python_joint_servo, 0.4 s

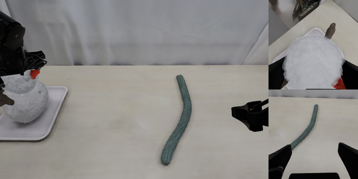R joints -7 48 -31 23 35 -31, 250 -287 226, 72 12 -68, 16 -99 0, 93. L joints -6 108 -80 31 51 -69, 440 354 160, 35 37 -86, 73 -68 0, 93. Camera 5 -3 494, 75 -3 -66, -1 -100 3
right.servo_j([-0.127, 0.835, -0.542, 0.405, 0.609, -0.534])
right.gripper.move(0.093)
left.servo_j([-0.112, 1.885, -1.388, 0.541, 0.886, -1.202])
left.gripper.move(0.093)

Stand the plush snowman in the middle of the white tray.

right.gripper.move(0.092)
left.servo_j([-0.112, 1.900, -1.373, 0.555, 0.870, -1.200])
left.gripper.move(0.054)
